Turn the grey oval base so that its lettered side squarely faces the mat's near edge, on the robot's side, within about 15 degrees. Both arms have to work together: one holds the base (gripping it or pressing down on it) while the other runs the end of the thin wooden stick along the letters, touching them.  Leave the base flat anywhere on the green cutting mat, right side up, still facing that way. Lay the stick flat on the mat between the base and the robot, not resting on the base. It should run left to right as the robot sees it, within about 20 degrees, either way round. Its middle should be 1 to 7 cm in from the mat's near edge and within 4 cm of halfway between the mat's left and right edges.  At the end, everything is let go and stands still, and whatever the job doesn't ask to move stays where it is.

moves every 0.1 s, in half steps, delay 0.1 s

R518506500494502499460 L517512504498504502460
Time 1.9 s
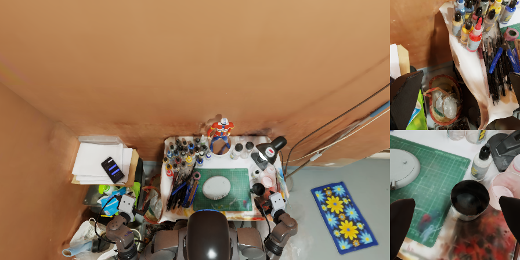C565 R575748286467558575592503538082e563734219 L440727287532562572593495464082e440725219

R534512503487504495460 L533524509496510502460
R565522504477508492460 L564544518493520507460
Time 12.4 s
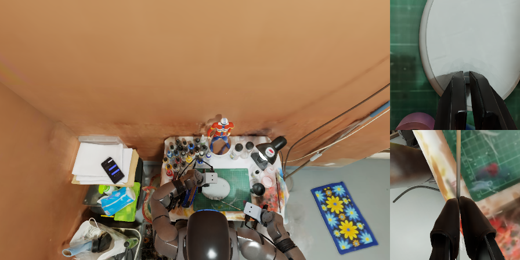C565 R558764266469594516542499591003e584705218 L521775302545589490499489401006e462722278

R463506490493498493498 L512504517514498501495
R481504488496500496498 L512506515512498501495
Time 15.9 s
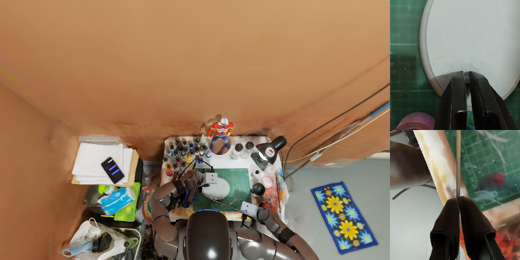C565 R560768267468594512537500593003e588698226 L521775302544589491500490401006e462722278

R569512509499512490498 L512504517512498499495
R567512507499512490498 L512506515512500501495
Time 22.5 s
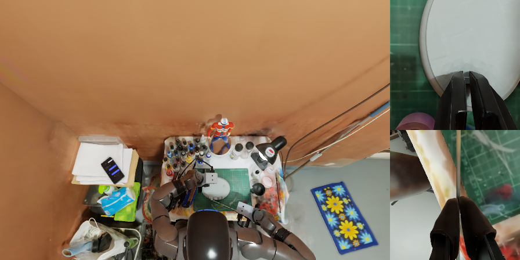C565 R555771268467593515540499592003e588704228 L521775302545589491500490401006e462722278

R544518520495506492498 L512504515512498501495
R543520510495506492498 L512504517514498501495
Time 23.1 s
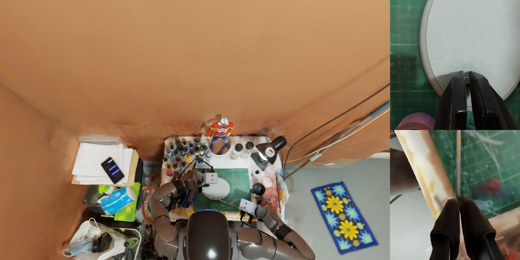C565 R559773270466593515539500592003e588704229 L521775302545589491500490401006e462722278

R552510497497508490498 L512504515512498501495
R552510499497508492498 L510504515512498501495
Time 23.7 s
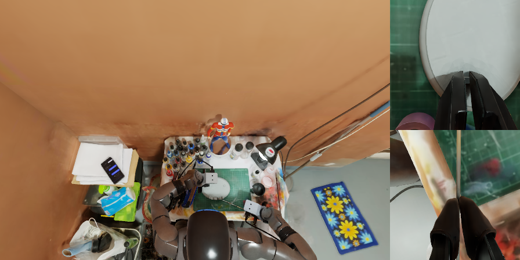C565 R564773269466593515540500592003e588702227 L521775302545589491500490401006e462722278

R551508503499506492498 L512504515512498501495
R552508501497506490498 L510504515512498501495
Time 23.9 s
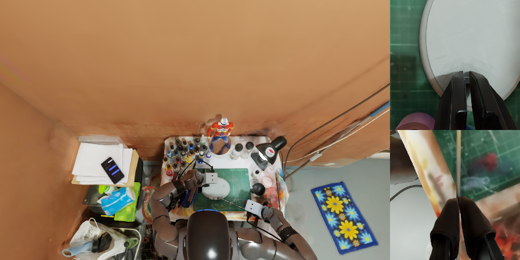C565 R566773269466593515540500592003e588701227 L521775302545589491500490401006e462722278

R553508503497508490498 L510504517512498501495
R552508501497508492498 L512504517512498501495
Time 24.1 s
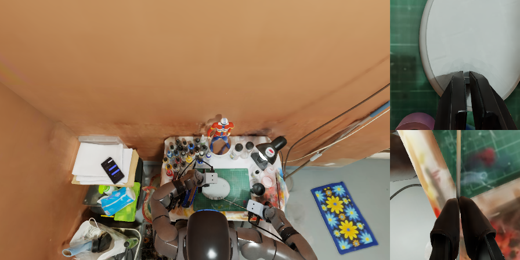C565 R567773269467593514540500592003e588701227 L521775302545589491500490401006e462722278

R555506503499508492498 L512504517512498501495
R553506503499508492498 L512504517514498499495
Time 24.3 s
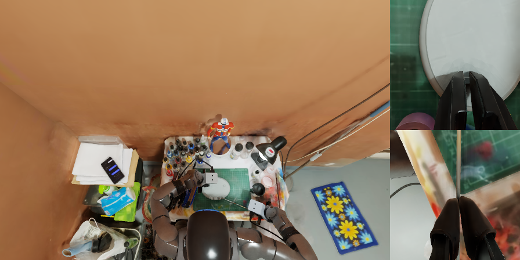C565 R569773269467593515540500592003e588701227 L521775302545589491500490401006e462722278

R553506503497508492498 L512504517514498499495
R551506503497508492498 L512504517514498499495
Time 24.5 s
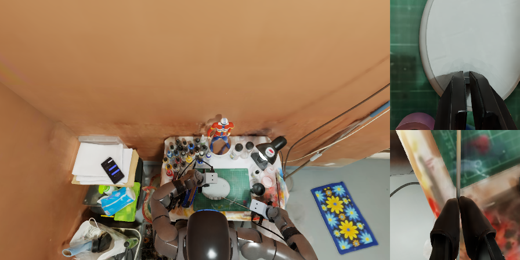C565 R571773269467593515540500592003e588700227 L521775302545589491500490401006e462722278

R549506503497508492498 L512504515512498501495
R545506504499508492498 L512504515512498501495
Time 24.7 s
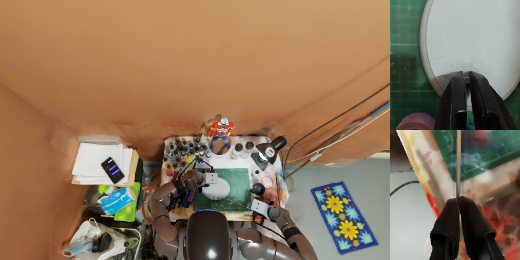C565 R572773270467593514540500592003e588700227 L521775302545589491500490401006e462722278

R543506504499508492498 L510504517512498501495
R538506502499508492498 L512504517512498501495
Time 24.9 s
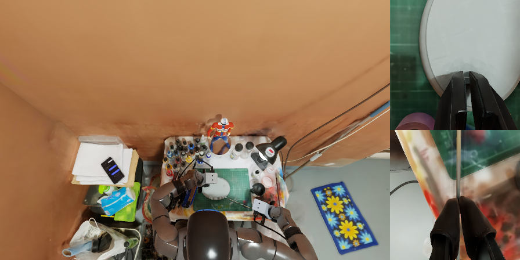C565 R573773270467593514540500592003e588701227 L521775302545589491500490401006e462722278

R534506501497508492498 L512504517512498501495
R532506501497508492498 L512504517514498499495
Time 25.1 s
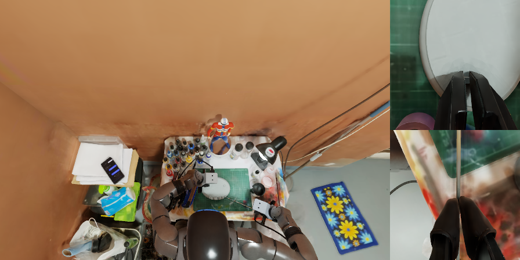C565 R573773270467593515540500592003e588701227 L521775302545589491500490401006e462722278

R532506499497508492498 L512504517514498499495
R534506499497508492498 L512504517514498499495
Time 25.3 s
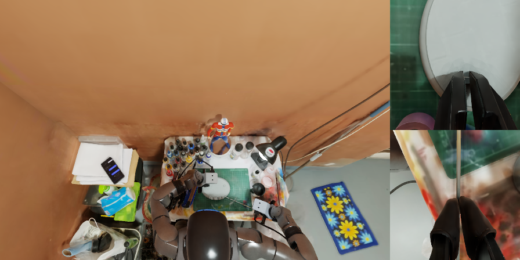C565 R573773270466593515540500592003e588701227 L521775302545589491500490401006e462722278

R534506497497508492498 L512504515512498501495
R534506499497508492498 L510504517512498501495
R532506499499508492498 L510504517512498501495
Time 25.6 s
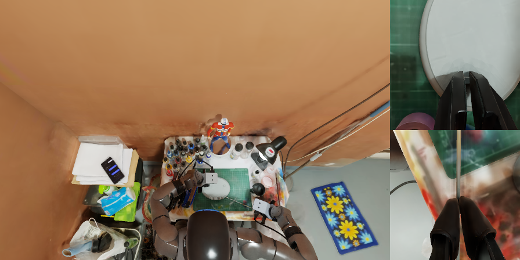C565 R573773270466593514539500592003e588701227 L521775302545589491500490401006e462722278

R534506499499508492498 L512504517512498501495
R532506501499508492498 L512504517512498501495
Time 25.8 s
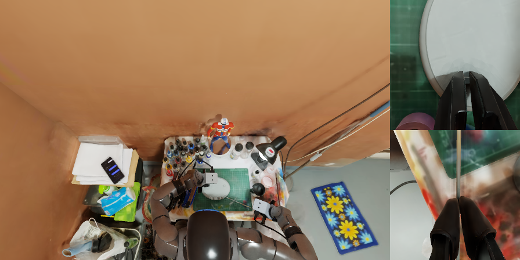C565 R573773270466593514539500592003e588701227 L521775302545589491500490401006e462722278

R532506501497508492498 L510504517512498501495
R534506499497508492498 L512504517512498501495
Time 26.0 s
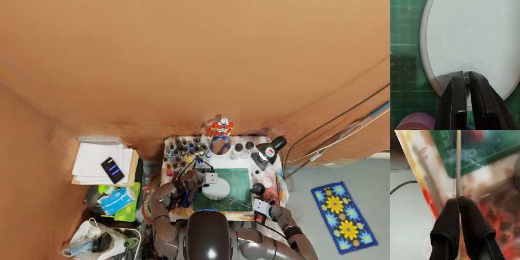C565 R573773270466593515539500592003e588701227 L521775302545589491500490401006e462722278

R534508497497508492498 L512504517512498499495
R534508499497508492498 L512504517514498501495
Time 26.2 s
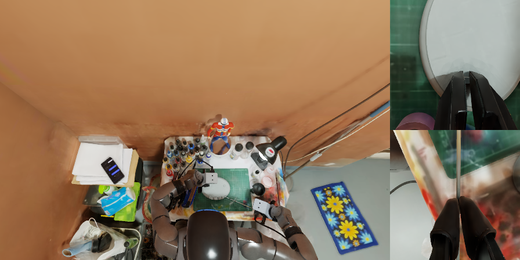C565 R573773270466593515539500592003e588701227 L521775302545589491500490401006e462722278

R532506499497508492498 L512504517514498499495
R532508497497508492498 L512504517512498501495
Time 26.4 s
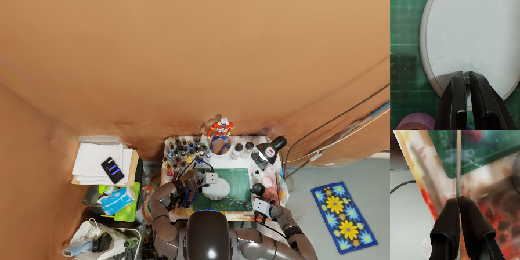C565 R573773270466593515539500592003e588701227 L521775302545589491500490401006e462722278

R532506497497508492498 L512504517512498501495
R529500489497508492498 L510504515512498501495
R528496479497508492498 L510502515514498499495
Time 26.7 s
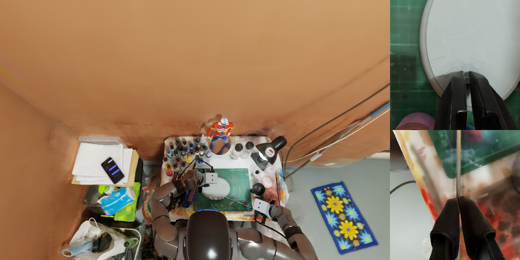C565 R574773269466593514539501592003e588700226 L521775302545589491500490401006e462722278

R501494488499498492498 L510502515514498499495
R476494502501488494498 L509502513512498499495
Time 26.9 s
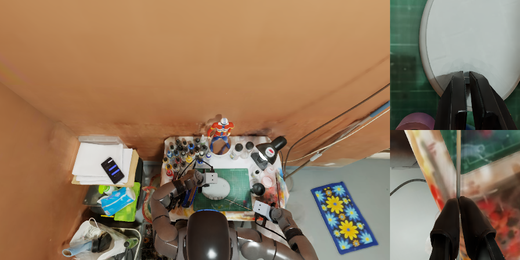C565 R572772267466593513538501592003e588699226 L521775302545589491500490400006e462722278

R459502516499480494498 L509502513512498501495
R454512523497480494498 L509502511512498501495
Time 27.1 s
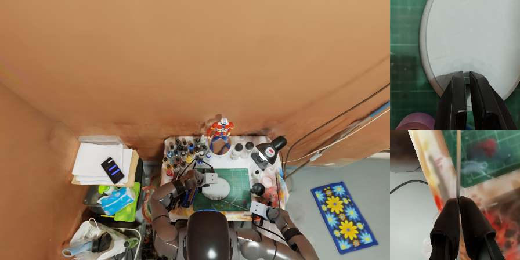C565 R568771268465593512533500595003e588699227 L521775302545589491500490400006e462722278

R452520525495480492498 L507500511512498501495
R452524519493480493498 L507500511512500501495
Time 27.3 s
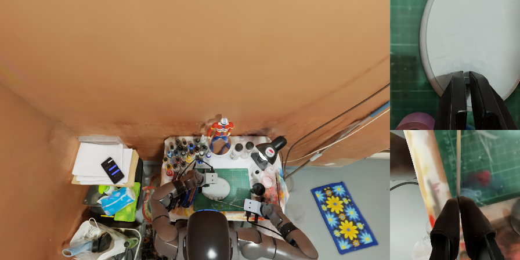C565 R561770272463592511524498597003e589701231 L521775302545589492500491400006e462722278

R453528515489480493498 L507500509510500501495
R453530515489480493498 L505500512510498501495
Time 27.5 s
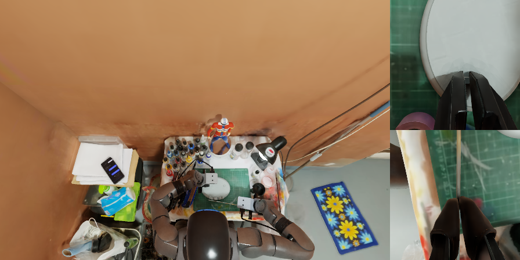C565 R552771276462592508513497599003e589706238 L521775302544589492500491400006e462722278

R473536509489488491498 L505500512510498499495
R494542503491494489498 L505500510508498499495
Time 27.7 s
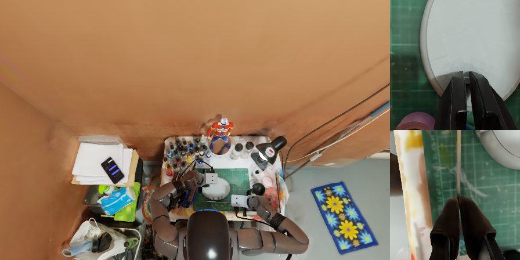C565 R545772278460592504506498600003e587711241 L521775302544589493500492400006e462722278

R514540499493500489498 L505500508508498501495
R524536504495504490498 L503500508508498501495
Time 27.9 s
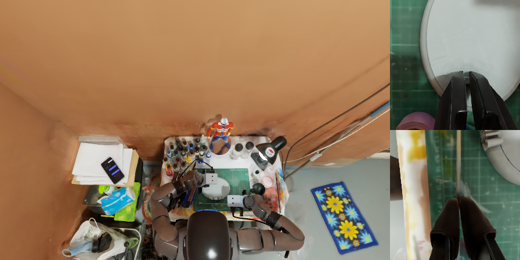C565 R544775277461592501503500600003e587714243 L521775302545589493500492400006e462722278

R527528505497506492498 L503498506508498501495
R525522508497506492498 L503498506506500501495
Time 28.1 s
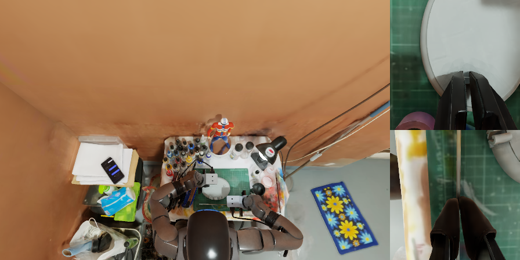C565 R544776277462592500503501600003e586715243 L521775302545589494500493400006e461722278

R523518508497506492498 L503498506
R525516508499508492498 L505498506
